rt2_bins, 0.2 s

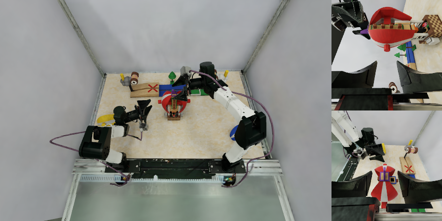R 343 -4 298, -2 99 -17, 100 2 1, 80. L 324 140 196, 37 -93 0, 0 0 -100, 62. Camera -156 12 972, 49 4 -87, 1 -100 -4

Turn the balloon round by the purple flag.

0 128 128 128 128 128 128 39 128 128 128 128 128 128 79
